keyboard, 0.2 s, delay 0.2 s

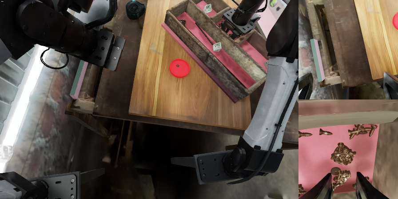R 340 545 445, -1 100 -7, 59 -5 -81, 30. L -94 358 244, 14 89 43, 94 2 -34, 90. Camera 598, 6 95 32, 100 -6 0

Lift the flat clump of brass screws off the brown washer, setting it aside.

-
